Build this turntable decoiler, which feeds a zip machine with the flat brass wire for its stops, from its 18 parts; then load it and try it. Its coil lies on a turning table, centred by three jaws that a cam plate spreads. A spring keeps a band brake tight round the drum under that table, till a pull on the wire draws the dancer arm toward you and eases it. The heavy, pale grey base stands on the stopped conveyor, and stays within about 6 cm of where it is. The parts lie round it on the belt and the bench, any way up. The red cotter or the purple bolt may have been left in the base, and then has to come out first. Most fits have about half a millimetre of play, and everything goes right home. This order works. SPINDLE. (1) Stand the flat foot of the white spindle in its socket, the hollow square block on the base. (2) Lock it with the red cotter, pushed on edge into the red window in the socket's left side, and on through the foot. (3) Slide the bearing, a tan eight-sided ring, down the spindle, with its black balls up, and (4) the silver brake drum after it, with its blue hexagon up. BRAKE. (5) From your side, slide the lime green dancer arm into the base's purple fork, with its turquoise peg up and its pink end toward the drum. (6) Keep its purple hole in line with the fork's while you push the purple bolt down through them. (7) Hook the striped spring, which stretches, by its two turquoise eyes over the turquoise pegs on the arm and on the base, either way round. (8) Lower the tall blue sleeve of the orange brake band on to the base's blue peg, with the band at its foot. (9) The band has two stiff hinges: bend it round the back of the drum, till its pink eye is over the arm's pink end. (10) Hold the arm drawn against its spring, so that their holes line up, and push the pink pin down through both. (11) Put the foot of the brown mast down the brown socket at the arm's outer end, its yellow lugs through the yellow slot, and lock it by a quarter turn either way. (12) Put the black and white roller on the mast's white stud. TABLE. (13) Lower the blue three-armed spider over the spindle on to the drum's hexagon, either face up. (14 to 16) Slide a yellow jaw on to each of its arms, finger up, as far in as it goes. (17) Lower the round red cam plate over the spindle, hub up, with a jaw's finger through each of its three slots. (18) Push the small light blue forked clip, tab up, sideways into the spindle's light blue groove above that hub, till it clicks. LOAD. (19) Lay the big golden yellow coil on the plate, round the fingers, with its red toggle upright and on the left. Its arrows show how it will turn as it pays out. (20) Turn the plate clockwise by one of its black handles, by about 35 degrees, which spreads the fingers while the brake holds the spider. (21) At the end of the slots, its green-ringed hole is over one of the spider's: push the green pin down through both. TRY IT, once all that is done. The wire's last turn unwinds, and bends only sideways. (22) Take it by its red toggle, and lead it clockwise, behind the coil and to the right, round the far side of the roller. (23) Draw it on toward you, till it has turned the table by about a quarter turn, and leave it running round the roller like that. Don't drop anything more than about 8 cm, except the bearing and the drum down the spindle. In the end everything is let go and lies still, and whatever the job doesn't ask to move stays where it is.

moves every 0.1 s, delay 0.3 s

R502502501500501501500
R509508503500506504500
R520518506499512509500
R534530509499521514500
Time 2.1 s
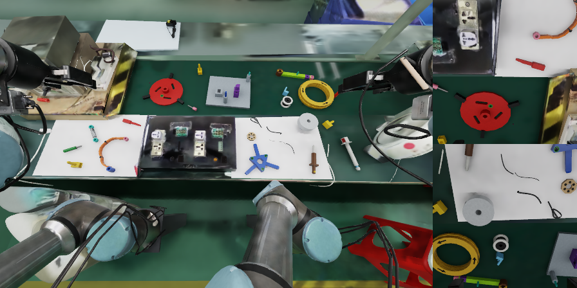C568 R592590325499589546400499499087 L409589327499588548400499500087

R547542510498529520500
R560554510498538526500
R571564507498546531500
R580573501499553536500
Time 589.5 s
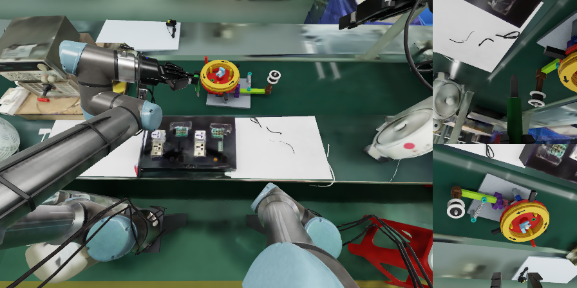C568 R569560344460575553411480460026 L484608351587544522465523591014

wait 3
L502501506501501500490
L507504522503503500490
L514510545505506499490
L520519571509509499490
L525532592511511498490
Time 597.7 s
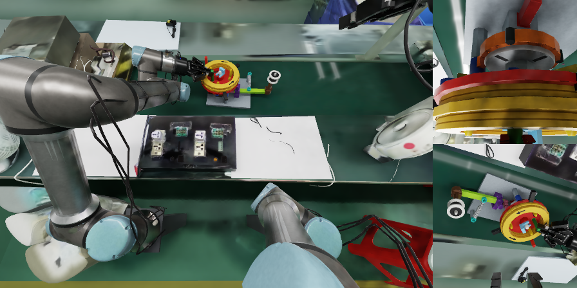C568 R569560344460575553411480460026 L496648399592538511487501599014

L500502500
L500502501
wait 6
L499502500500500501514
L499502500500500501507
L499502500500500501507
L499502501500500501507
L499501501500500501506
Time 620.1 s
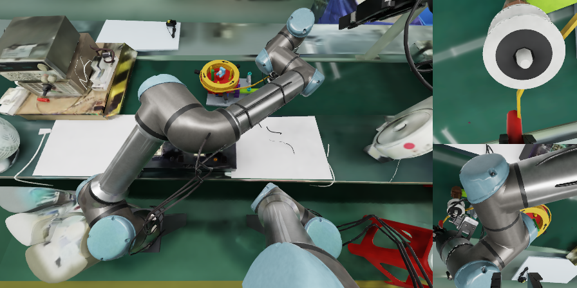C568 R569560344460575553411480460026 L579650419518585549407500536015

L506495476500504499490
L505495475500505499490
L505495475500505499490
L505495475500505499490
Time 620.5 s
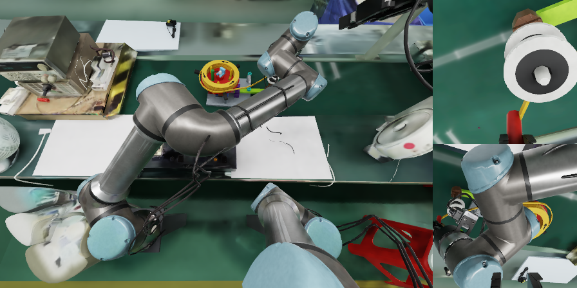C568 R569560344460575553411480460026 L581650414520585548407500538015

L504495476501505500490
L502495476500505500490
L501495476500506500490
L499495476500507500490
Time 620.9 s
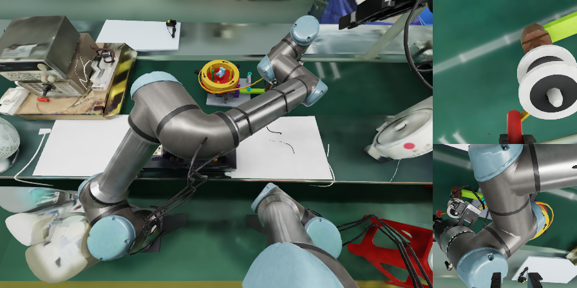C568 R569560344460575553411480460026 L583650409522586547409500542015

L498495475500508500490
L498495475500508500490
L497495475500508499490
L497495475500508499490
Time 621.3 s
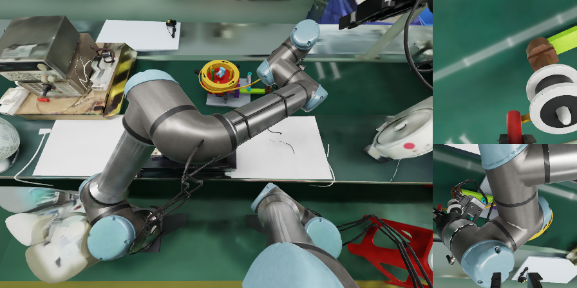C568 R569560344460575553411480460026 L583650403523586546411500546015

L497495477500508499490
L497495477500508500490
L497495477500509500490
L496495476500510500490
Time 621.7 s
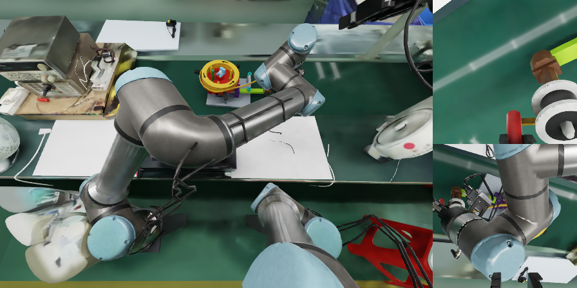C568 R569560344460575553411480460026 L582650397526586544414500552015

L496495475499510500490
L496495475499510501490
L496495475499510501490
L496495479499509501490
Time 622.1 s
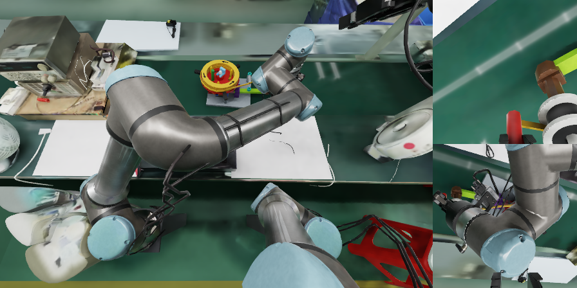C568 R569560344460575553411480460026 L582650391529586542419500558015

L496495479499509500490
L496495479499510500490
L495495477499510500490
L495495476499511500490
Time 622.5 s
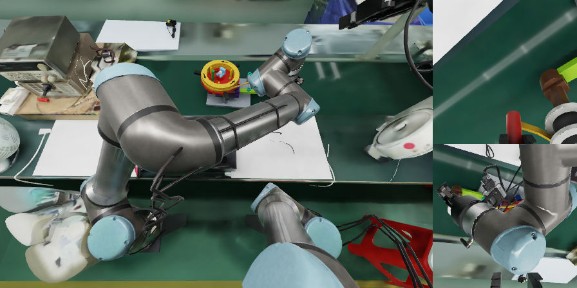C568 R569560344460575553411480460026 L581650386531587538424499564015

L495496475499511500490
L495496477500511500490
L495496477500511500490
L495496477500511500490
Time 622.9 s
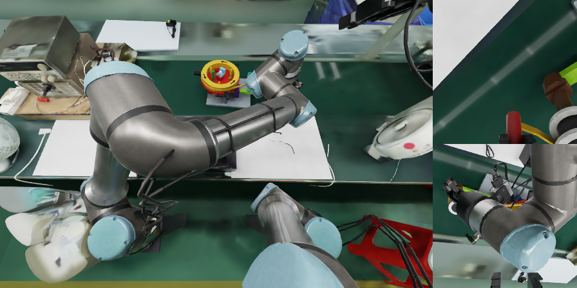C568 R569560344460575553411480460026 L580649381534588534429500571015

L495496476500511500490
L495495476499512500490
L495495475499512500490
L495495477499511499490
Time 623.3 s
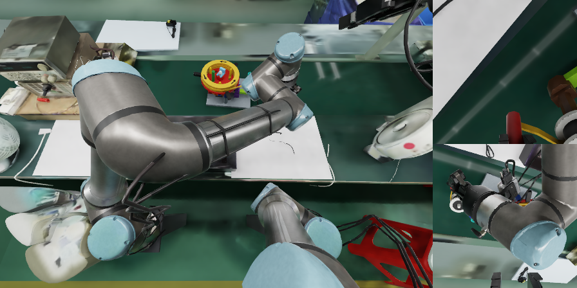C568 R569560344460575553411480460026 L578649375536588531436500577015

L495496477500511499490
L495496477500511499490
L495496476500511499490
L495496475500511499490
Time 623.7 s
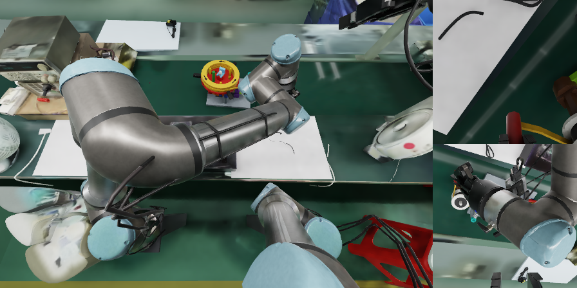C568 R569560344460575553411480460026 L577649370539588526444500583015

L495496475500512499490
L495496477500511499490
L495496477500511499490
L495496476500511498490
